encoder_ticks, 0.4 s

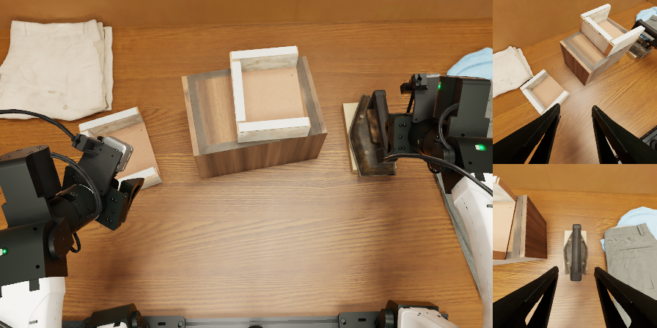R joints -4 77 66 -44 -3 -6, 351 -265 220, 59 2 -81, 4 -100 1, 54. L joints 10 55 61 -59 27 31, 249 221 259, 61 -35 -71, -50 -87 0, 46. Camera 27 23 907, 35 0 -94, -2 -100 -1
2000,2921,2803,1548,2011,1985,54,2166,2672,2742,1374,2351,2402,46

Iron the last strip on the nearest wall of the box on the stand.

2000,2914,2800,1554,2012,1989,54,2166,2672,2742,1374,2351,2402,46
